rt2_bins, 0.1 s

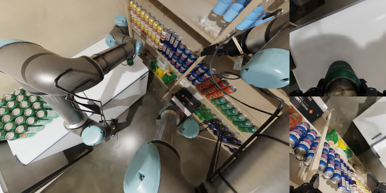R 377 -364 417, 48 1 -88, 2 100 3, 88. L 653 98 95, 0 0 -100, -26 96 0, 63. Camera 80 -1 757, 26 -4 -97, -6 -100 2

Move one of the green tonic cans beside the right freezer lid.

0 128 128 128 128 128 128 2 128 128 127 128 128 128 171
